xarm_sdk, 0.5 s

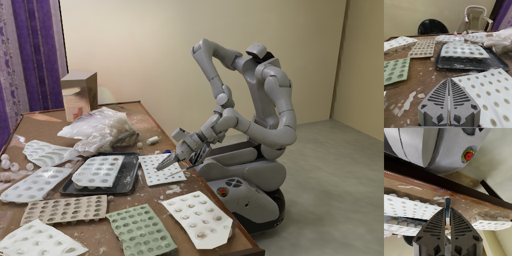R 427 213 70, 57 27 -78, -42 91 1, 13. L 626 250 90, 76 -22 -61, -27 -96 2, 0. Camera 958 1629 802, -32 -88 -34, -94 34 0
right.set_servo_cartesian([426.7, 212.8, 70.4, 178.9, 39.2, -156.1])
right.set_gripper_position(92)
left.set_servo_cartesian([625.6, 250.2, 90.1, 178.4, -52.1, -14.4])
left.set_gripper_position(0)

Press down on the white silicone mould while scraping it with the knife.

right.set_servo_cartesian([432.7, 217.2, 78.9, 179.2, 39.2, -156.6])
right.set_gripper_position(0)
left.set_servo_cartesian([621.0, 261.1, 95.3, 180.0, -51.6, -15.7])
